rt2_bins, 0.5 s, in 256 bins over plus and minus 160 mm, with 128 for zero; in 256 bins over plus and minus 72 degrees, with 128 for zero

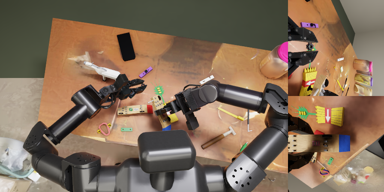R 333 -37 145, 5 51 -86, -50 76 42, 46. L 476 48 149, 41 -76 -50, -88 -48 0, 23. Camera 13 58 1315, 32 -1 -95, -1 -100 1

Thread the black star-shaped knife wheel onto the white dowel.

0 128 128 128 129 129 128 255 124 128 139 132 129 116 255
